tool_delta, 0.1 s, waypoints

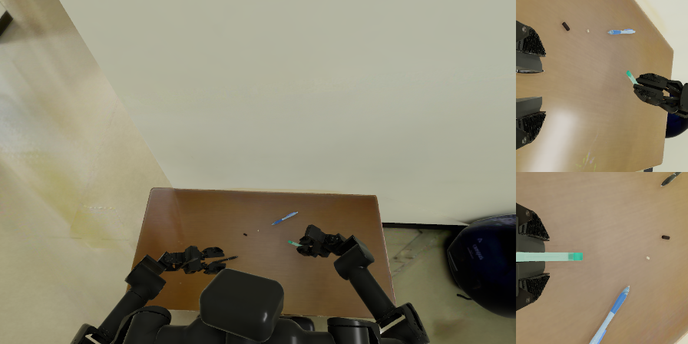R 172 1284 347, -53 82 22, 39 1 92, 10. L -165 1228 273, 80 58 17, 21 -1 -98, 29. Camera 1328, -1 87 49, 100 1 0

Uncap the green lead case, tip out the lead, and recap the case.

R535472517510502487490 L500500500500500500499
